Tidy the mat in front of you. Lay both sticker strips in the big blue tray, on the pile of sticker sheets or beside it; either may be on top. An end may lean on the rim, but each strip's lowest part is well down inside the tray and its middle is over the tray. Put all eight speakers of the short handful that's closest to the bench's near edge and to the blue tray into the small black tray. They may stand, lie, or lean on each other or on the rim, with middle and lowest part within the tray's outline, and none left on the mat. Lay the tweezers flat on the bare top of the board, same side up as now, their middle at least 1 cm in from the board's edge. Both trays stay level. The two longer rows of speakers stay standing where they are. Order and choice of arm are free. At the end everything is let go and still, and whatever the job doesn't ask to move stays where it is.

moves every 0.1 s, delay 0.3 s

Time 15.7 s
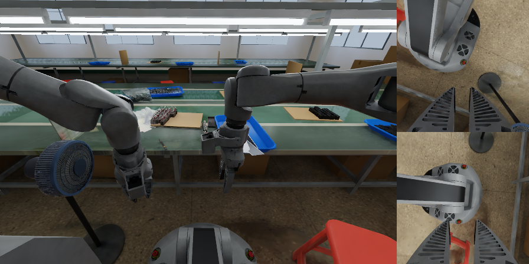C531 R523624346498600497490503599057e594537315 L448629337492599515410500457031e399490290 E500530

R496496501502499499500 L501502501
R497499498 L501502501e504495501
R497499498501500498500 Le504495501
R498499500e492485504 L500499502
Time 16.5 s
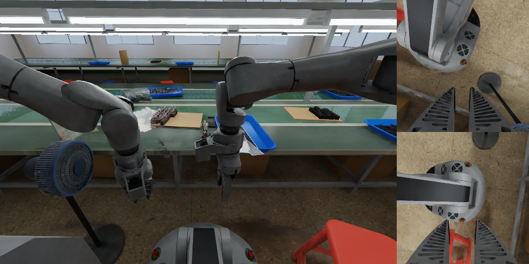C531 R521624340502600497489503599059e589528318 L448629337492599515409500458031e400489290 E500530

R498500502
hold
hold
hold
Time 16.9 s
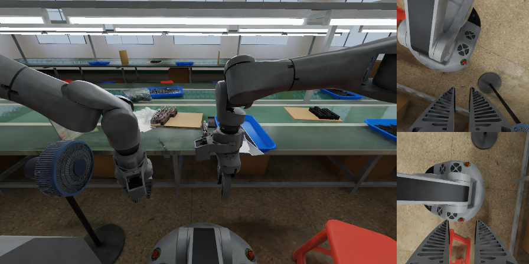C531 R521624340502600498489503599059e589528318 L448629337493599515410500457031e400489290 E500530

hold
B505500501
B510499502
B515499503
B519499503
B521499503
B522498502
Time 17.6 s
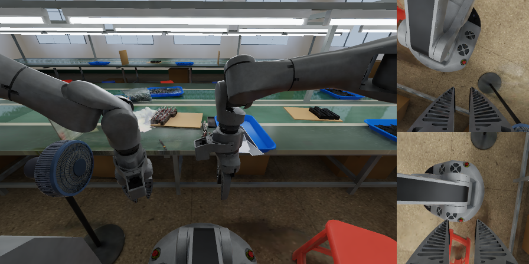C531 R520624341502600498489502599059e589528318 L448629338493599515410500457031e400489291 E500530

B522498503
B522498503
B522497503
B522497503
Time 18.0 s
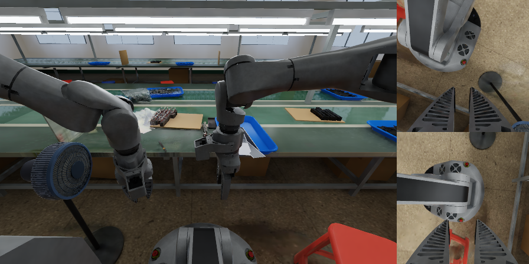C531 R520620346502600498491502600059e588524323 L447626344493599516409500458031e398485298 E500530

B522497503
B522498503
B522498503
B521498503
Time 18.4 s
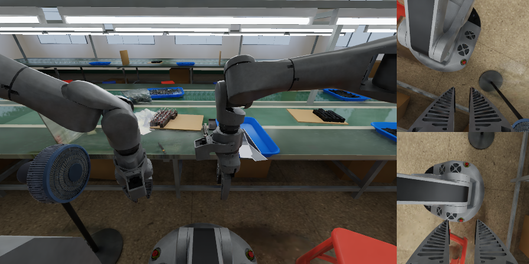C531 R524617346502600498491502600059e592521322 L452623345493599516409500459031e403482298 E500530

B521498504
B521497504
B522497504
B522497503
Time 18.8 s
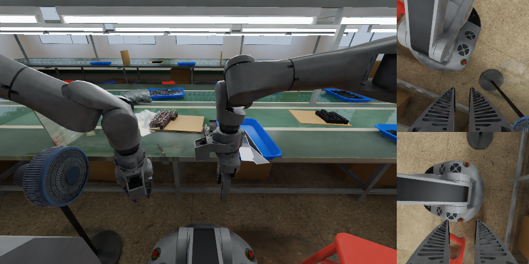C530 R523618348502600498491502600059e591522324 L450623346493599515409500459031e401483300 E500530

B522497503
B522498503
B522498503
B522498503
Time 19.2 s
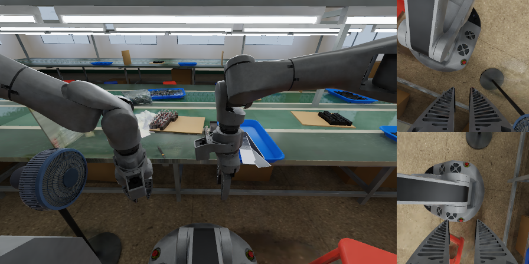C531 R524617348502600498490502599059e592521324 L451623345493599515409500458031e403482299 E500530

B522497503
B522497504
B522497504
B522497504
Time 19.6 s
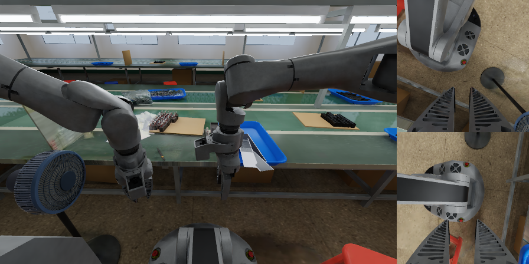C530 R522619348502600498490502600059e590522324 L449624345493599515409500458031e400483299 E500530

B522498503
B522498503
B522498503
B521498503
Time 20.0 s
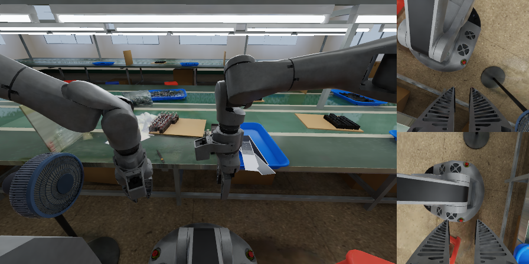C530 R519618349502600498490502600059e588521325 L447623346493599515409500458031e398482300 E500530

B521497504
B521497503
B522497503
B522497503
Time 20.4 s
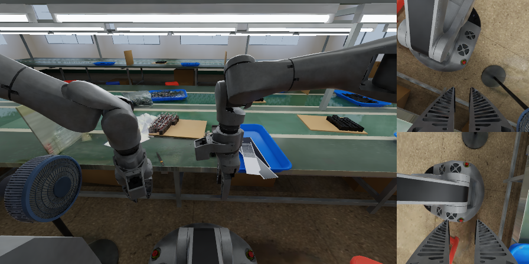C530 R523616347502600498490502599059e592520323 L451621344493599515409500458031e402481298 E500530

B522498504
B522498504
B522498504
B522498503
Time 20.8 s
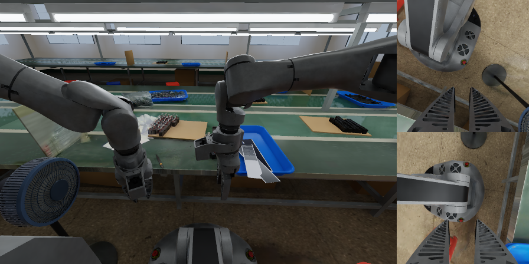C530 R519618347502600498490502599059e587522323 L447624344493599515409500458031e398483297 E500530

B522498503
B522497503
B522497503
B522497503
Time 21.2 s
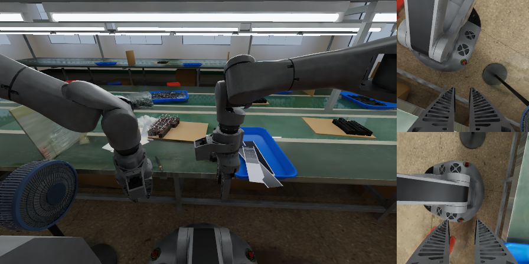C531 R517616348502600498490502600059e585520324 L444622345493599515409500458031e395481299 E500530

B522497503
B521498503
B521498504
B521498504
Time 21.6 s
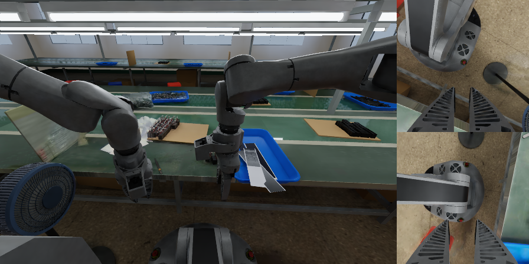C530 R525616345502600498491502600059e593520321 L452621343493599515409500458031e404480297 E500530

B522498503
B522498503
B522498503
B522498503
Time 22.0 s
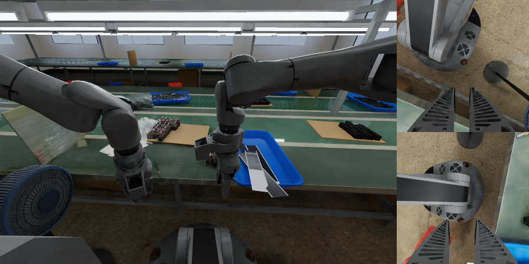C530 R522616348502600498491502600059e591520324 L450621346493599515409500459031e401481300 E500530

B522498503
B522498503
B522498504
B522498504
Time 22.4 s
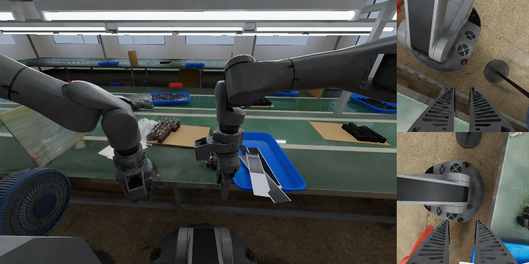C531 R522621349502600498490502599059e590525325 L450627346493599515409500458031e401486300 E500530

B522498504
B522498503
B522498503
B521498503
